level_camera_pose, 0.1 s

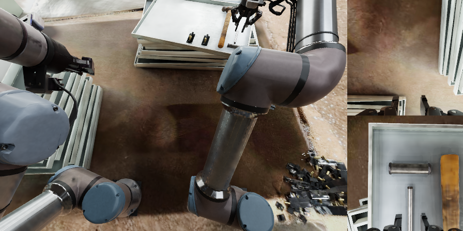R 316 492 699, 0 100 0, -95 0 32, 27. L -288 349 318, -1 89 45, -100 -3 4, 31. Camera 750, -3 91 42, 100 3 0
R579623425500600500405500532027 L428587329499589545400497504031

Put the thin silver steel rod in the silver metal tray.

R578607416500600500405500532028 L428587329499589545400497504032
